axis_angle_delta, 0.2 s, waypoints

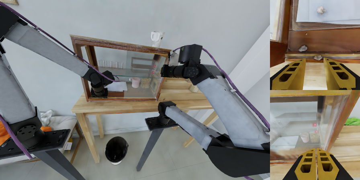R 173 -325 284, 95 -9 -29, -10 -100 0, 0. L 246 77 48, 54 2 -84, -6 -100 -6, 40. Camera -246 -9 409, 81 -28 -52, -24 -96 13

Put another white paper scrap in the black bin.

right position: 0.0 0.0 0.0
left position: 0.3 -0.9 -0.7; rotation: -0.92 0.10 -0.39 3.8
